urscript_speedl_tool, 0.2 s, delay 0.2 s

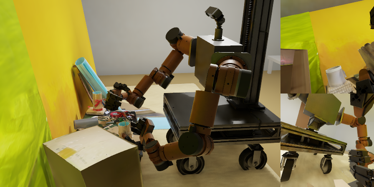R -85 672 1771, 88 -10 -47, 40 -38 83, 96, tips -93 -63 158, -136 -164 153, -112 -184 148, -37 -90 42, -19 -109 36. L -91 813 1589, -99 -12 5, 10 -42 90, 53, tips -91 68 153, -119 141 145, -89 154 143, -37 91 42, -19 109 34. Camera 911, 0 34 94, 100 0 0

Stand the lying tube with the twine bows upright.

speedl(in_tool([0.000, 0.000, 0.000, 0.00, 0.00, 0.00]), a=5) # right
rq_move(92) # right
set_thumb([0.000, 0.000, 0.000]) # right
set_index([0.000, 0.000, 0.000]) # right
set_middle([0.000, 0.000, 0.000]) # right
set_ring([0.000, 0.000, 0.000]) # right
set_little([0.000, 0.000, 0.000]) # right
speedl(in_tool([-0.008, -0.004, -0.001, 0.00, 0.00, 0.00]), a=5) # left
rq_move(170) # left
set_thumb([0.000, 0.000, 0.000]) # left
set_index([0.000, 0.000, 0.000]) # left
set_middle([0.000, 0.000, 0.000]) # left
set_ring([0.000, 0.000, 0.000]) # left
set_little([0.000, 0.000, 0.000]) # left
